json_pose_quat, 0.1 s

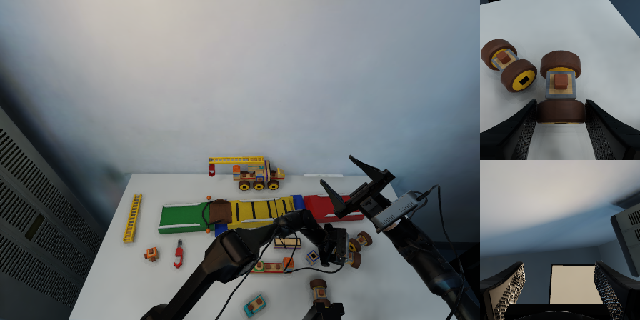R 241 -127 468, 51 72 48, -26 65 -71, 73. L 240 -239 56, -17 -69 -71, -95 29 -6, 51. Camera -112 80 872, 70 2 -72, 1 -100 -1
{"right": {"position": [0.241, -0.127, 0.468], "rotation": [0.859, -0.416, 0.298, 0.008], "gripper": 0.073}, "left": {"position": [0.240, -0.239, 0.056], "rotation": [0.290, 0.539, -0.750, 0.250], "gripper": 0.051}}

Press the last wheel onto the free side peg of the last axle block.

{"right": {"position": [0.240, -0.126, 0.469], "rotation": [0.860, -0.415, 0.297, 0.007], "gripper": 0.074}, "left": {"position": [0.224, -0.248, 0.036], "rotation": [0.321, 0.518, -0.758, 0.234], "gripper": 0.011}}
